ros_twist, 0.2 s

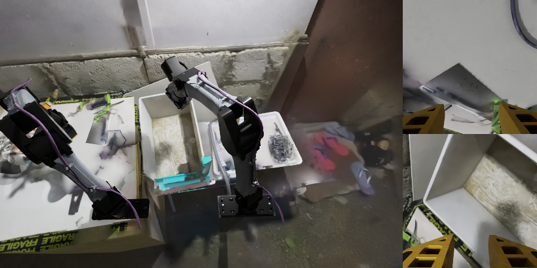R 408 30 140, 41 22 -89, -64 -63 -45, 25. L 297 455 88, 11 -19 -98, 73 68 -4, 43. Camera -159 -44 855, 49 -3 -87, -4 -100 1

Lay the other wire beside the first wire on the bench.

right_twist: {linear: {x: 0.000, y: 0.000, z: 0.000}, angular: {x: 0.00, y: 0.00, z: 0.00}}
right_gripper: {position: 0.026}
left_twist: {linear: {x: 0.127, y: -0.246, z: 0.010}, angular: {x: 0.01, y: 0.00, z: -1.38}}
left_gripper: {position: 0.044}
